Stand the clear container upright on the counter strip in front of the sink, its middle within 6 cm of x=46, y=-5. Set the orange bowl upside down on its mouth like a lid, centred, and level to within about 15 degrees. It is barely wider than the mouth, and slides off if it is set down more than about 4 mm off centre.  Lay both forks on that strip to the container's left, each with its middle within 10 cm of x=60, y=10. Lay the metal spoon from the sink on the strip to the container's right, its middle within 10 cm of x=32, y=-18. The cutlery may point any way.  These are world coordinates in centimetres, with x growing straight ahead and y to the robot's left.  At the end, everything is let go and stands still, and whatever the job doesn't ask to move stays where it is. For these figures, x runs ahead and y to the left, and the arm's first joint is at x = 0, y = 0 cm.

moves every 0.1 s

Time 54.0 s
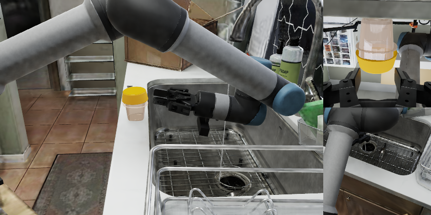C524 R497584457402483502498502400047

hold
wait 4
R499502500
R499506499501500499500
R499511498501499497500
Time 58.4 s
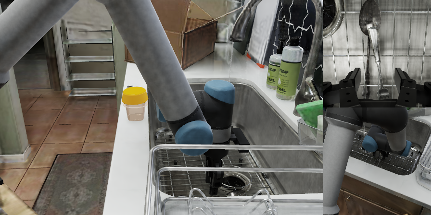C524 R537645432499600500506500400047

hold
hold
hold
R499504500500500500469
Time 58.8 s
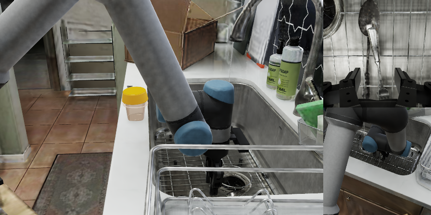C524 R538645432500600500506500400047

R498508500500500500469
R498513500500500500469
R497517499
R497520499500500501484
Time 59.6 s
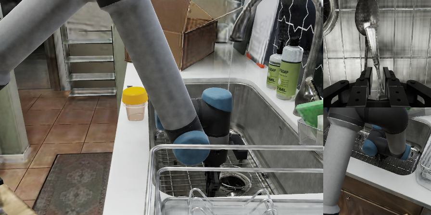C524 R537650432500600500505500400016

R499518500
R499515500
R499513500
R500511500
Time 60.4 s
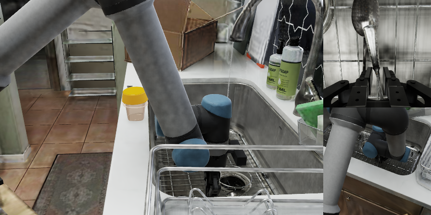C524 R537654431500600500505500400016

R500504501
R500503501500499500484
R499502501500499500484
R499501500500499500484
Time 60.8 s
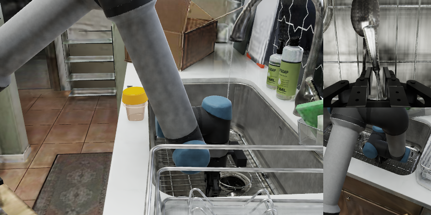C524 R537656431500600500506500400012

hold
R499499500500500500491
R499499500500500500491
R499499500500500500491
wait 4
R501497501500500498491
R501495501501500496491
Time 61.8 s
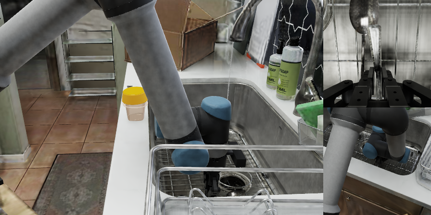C524 R536656431500600500506500400009

R501494501497500494491
R501493501493500493491
R501493500489502493491
R502494498485503494491
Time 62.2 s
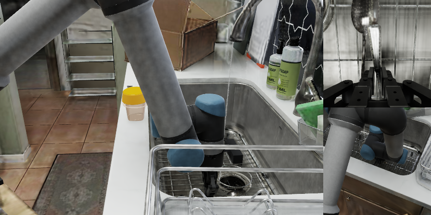C524 R536655431505600495506495400009

R502495497483505495491
R502496496482506496491
R502497496482506497491
R502498495483507497491
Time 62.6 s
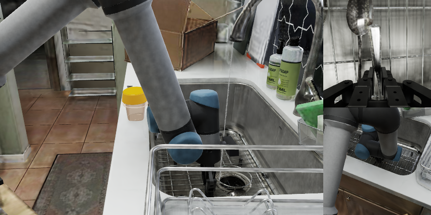C524 R536653431508598481501481402009

R502499495484507498491
R501499495485507498491
R501499495489507499491
R501498495493507500491
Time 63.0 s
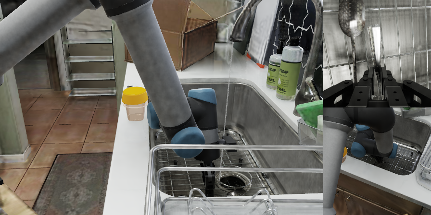C524 R537652430509595469495469405009

R501496497496505500491
R501494498498503500491
R503491498504499505491
R504487498510495510491
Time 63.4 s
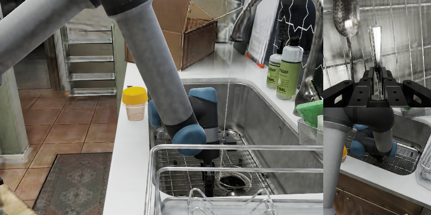C524 R536652429506594467493468406009

R506485498516492515491
R507484497520490518491
R507483497522489520491
R508482497523489520491
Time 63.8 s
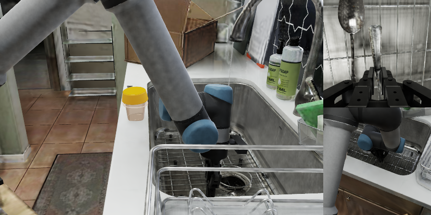C524 R537649428493598481505481402009

R507485498517492515491
R506489498512495510491
R505492498507497505491
R505495499503499502491
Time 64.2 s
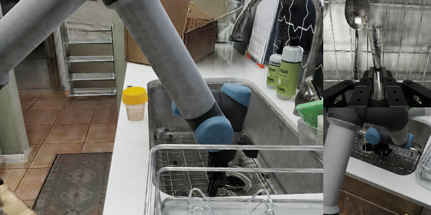C524 R537646428483598492511494401009

R504496499
R504497499
R504497499
R503498499
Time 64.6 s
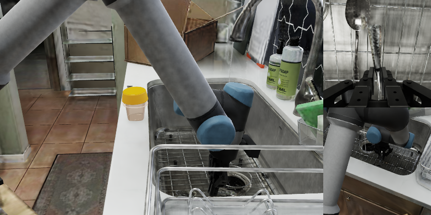C524 R538646428483598493512495401009

R502499500
hold
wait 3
R498495510500495500491
R494481539501483501491
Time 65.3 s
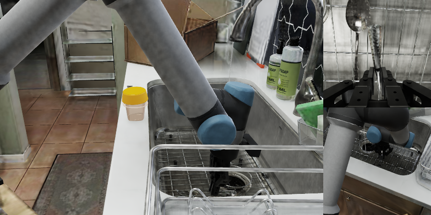C524 R538645429483598492513494401009

R485459580501466503491
R469433625502447505491
R471440611501454504491
R450422637501442505491
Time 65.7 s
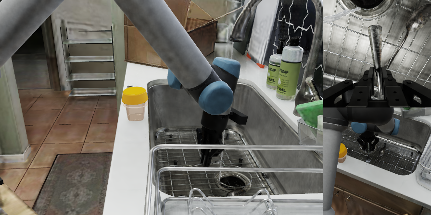C524 R533633452484598488545496411009

R458440603501456504491
R434423624501445505491
R446440594501457504491
R422424610500447506491
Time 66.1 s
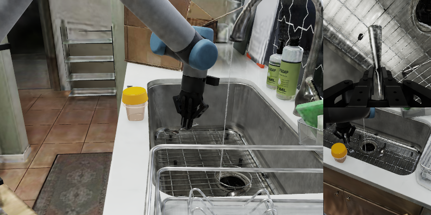C524 R520617479487598483577499436009

R438441583500460504491
R419430591500453505491
R437447566500465504491
R429444566499463504491
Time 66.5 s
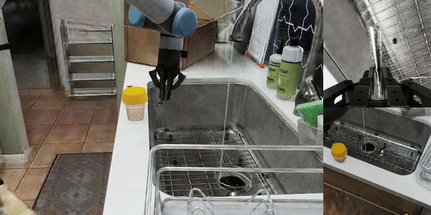C524 R503601499490597478594502467009

R438453553499469504491
R453465538499477503491
R469477524500485502491
R483487513500491501491
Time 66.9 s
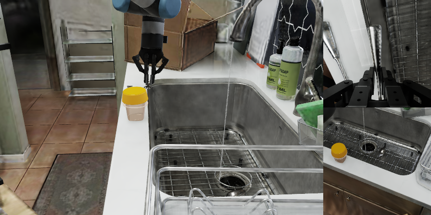C524 R490592509492597476599505488009

R491494506500495500491
R496497503
R498498501
hold
